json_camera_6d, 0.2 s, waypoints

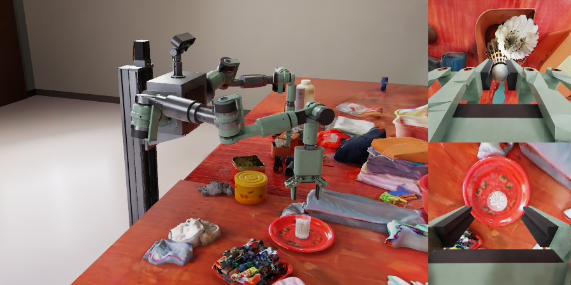R 326 201 1549, 0 94 34, 100 -2 4, 74. L 392 -14 2300, -1 94 34, 10 -34 93, 19. Base. Camera 874, 0 -94 -34
{"right": {"position": [0.326, 0.201, 1.549], "rotation": [-0.047, -0.342, 0.939, 0.999, -0.018, 0.043], "gripper": 0.074}, "left": {"position": [0.392, -0.014, 2.300], "rotation": [-0.995, -0.042, 0.095, 0.104, -0.342, 0.934], "gripper": 0.019}, "base": [0.000, 0.000, 0.000]}

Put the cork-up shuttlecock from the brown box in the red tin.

{"right": {"position": [0.326, 0.201, 1.549], "rotation": [-0.047, -0.341, 0.939, 0.999, -0.020, 0.042], "gripper": 0.075}, "left": {"position": [0.396, -0.086, 2.275], "rotation": [-0.996, -0.037, 0.084, 0.091, -0.346, 0.934], "gripper": 0.000}, "base": [0.000, 0.000, 0.000]}
